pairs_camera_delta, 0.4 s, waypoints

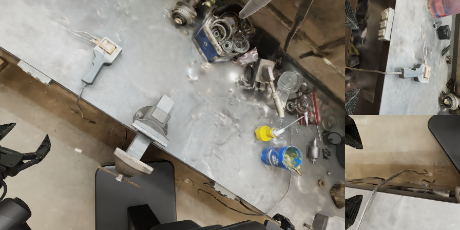R 444 514 951, -6 24 97, 46 -85 25, 79. L -445 35 675, 11 -66 74, 90 38 21, 95. Camera 905, 30 -12 -94

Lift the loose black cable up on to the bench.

R: position x=-71 y=+49 z=+98 rotation rx=+6.3 ry=+5.0 rz=-25.9 grip=-9
